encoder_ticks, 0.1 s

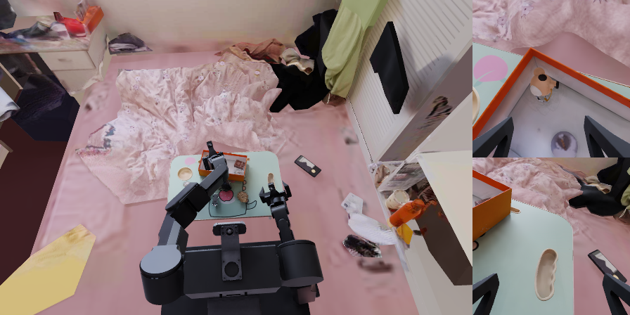R joints 4 11 5 -106 6 2 31, 442 -222 101, 94 1 -34, 12 -95 29, 99. L joints 51 0 -58 55 43 62 -46, 628 77 87, 62 22 -75, 32 -95 -2, 64. Camera -150 -9 1304, 54 -3 -84, -7 -100 -1
2096,2176,2107,843,2114,2072,2400,99,2625,2045,1388,2670,2537,2758,1519,64

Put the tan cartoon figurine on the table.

2096,2176,2107,843,2114,2072,2400,99,2626,2077,1439,2559,2565,2709,1593,51
